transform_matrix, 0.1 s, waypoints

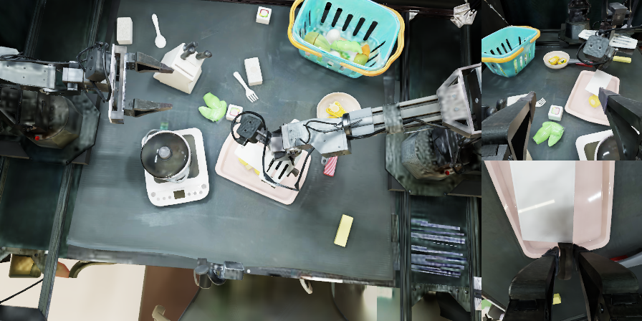R -63 -110 86, 0 -4 -100, 88 -47 2, 14. L 43 154 237, 9 -97 -21, -100 -9 -1, 71. Camera -247 -15 953, 21 1 -98, 9 -100 1
right matrix: 0.467 0.885 -0.001 -0.063 0.884 -0.466 -0.038 -0.110 -0.033 0.017 -0.999 0.086; gripper: 0.014
left matrix: 0.006 -0.996 0.094 0.043 -0.208 -0.093 -0.974 0.154 0.978 -0.013 -0.208 0.237; gripper: 0.071

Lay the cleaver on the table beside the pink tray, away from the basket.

right matrix: 0.460 0.888 -0.002 -0.120 0.888 -0.460 -0.018 -0.104 -0.017 0.007 -1.000 0.093; gripper: 0.000
left matrix: 0.006 -0.995 0.095 0.043 -0.207 -0.094 -0.974 0.154 0.978 -0.013 -0.207 0.237
